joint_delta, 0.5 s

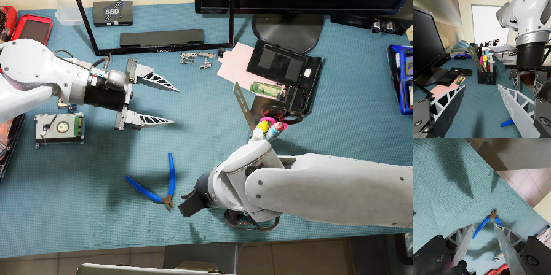R joints -37 -41 -2 -132 -63 -36 50, 197 11 68, 1 43 -90, -63 70 33, 36. L joints 16 -28 18 -94 -62 -19 -49, 348 64 153, -4 -94 -34, -100 5 0, 62. Camera 103 -21 807, 28 2 -96, 7 -100 0

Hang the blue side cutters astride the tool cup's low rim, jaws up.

R619095439749919648892501 L500500500500500500500501
